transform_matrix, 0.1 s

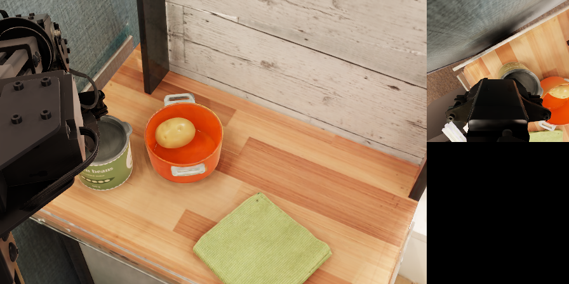R 243 196 60, 2 2 -100, 89 -45 1, 30. Camera -21 -115 595, 52 28 -81, 47 -88 0
matrix: 0.450 0.893 0.020 0.243 0.892 -0.451 0.022 0.196 0.028 0.008 -1.000 0.060; gripper: 0.030

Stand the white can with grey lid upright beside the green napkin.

matrix: 0.452 0.892 0.023 0.242 0.892 -0.452 0.002 0.193 0.012 0.020 -1.000 0.058; gripper: 0.000
